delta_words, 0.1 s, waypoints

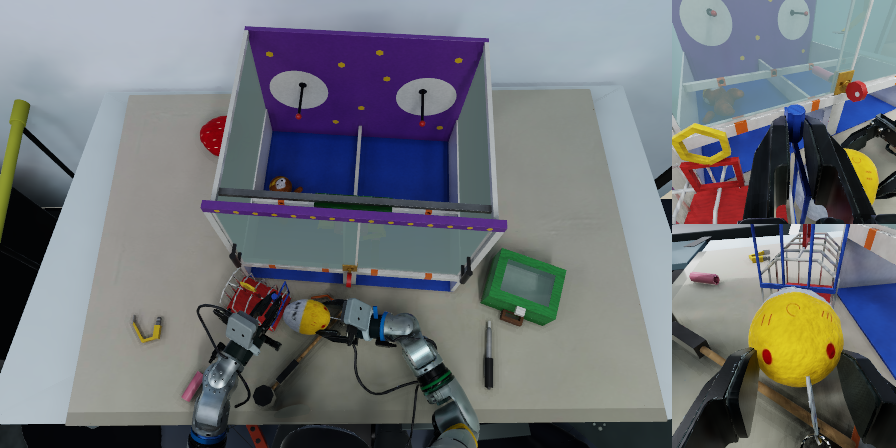R -41 994 208, -94 28 18, 19 2 98, 54. L -129 903 227, 51 8 86, 86 -2 -51, 10. Camera 1044, -1 92 39, 100 1 0

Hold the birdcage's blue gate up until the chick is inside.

R up 1 away 1 tipaway 0 close 5 L up 10 tipaway 1 close 6
